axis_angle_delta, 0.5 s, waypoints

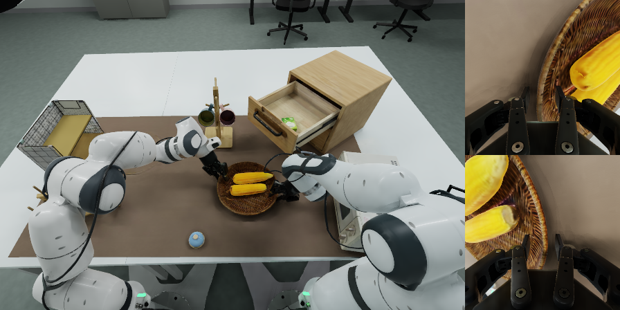R 384 -234 27, 6 51 -86, -31 -81 -50, 40. L 490 4 26, -31 -44 -84, -32 -79 52, 40. Camera -103 -59 961, 62 1 -79, -1 -100 -2

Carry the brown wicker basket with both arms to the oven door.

right position: 0.5 -0.7 0.1; rotation: 0.42 -0.01 -0.91 1.0
left position: -0.3 0.8 0.3; rotation: 0.58 0.81 0.03 1.2; gripper: 4.0
